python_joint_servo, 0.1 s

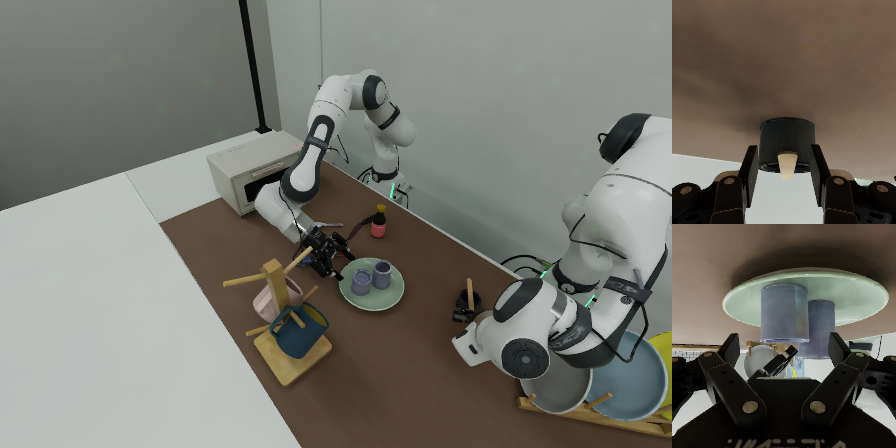R joints 0 36 17 -94 50 110 57, 571 -52 74, -32 77 -56, -92 -39 0, 84. L joints -8 15 -1 -118 -25 95 -27, 404 276 50, -60 -38 -70, 55 -83 -2, 41. Camera 993 370 787, -49 -56 -66, -75 66 0
right.servo_j([0.005, 0.631, 0.294, -1.635, 0.870, 1.917, 0.994])
right.gripper.move(0.084)
left.servo_j([-0.138, 0.261, -0.010, -2.061, -0.433, 1.653, -0.477])
left.gripper.move(0.041)

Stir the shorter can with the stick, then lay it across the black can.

left.servo_j([-0.143, 0.253, -0.013, -2.082, -0.442, 1.681, -0.465])
left.gripper.move(0.042)
